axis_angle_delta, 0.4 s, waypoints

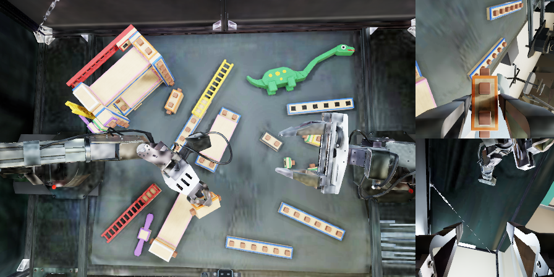R 21 -106 342, -2 97 25, -97 5 -25, 60. L -82 53 160, -53 -57 -62, -32 -54 78, 31. Camera -6 5 862, 10 6 -99, 0 -100 -6

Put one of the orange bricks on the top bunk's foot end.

right position: 0.0 -4.5 3.0; rotation: 0.02 0.98 -0.21 8.7; gripper: 6.1
left position: 0.6 0.8 -0.8; rotation: -0.39 -0.70 -0.59 10.5; gripper: 0.0
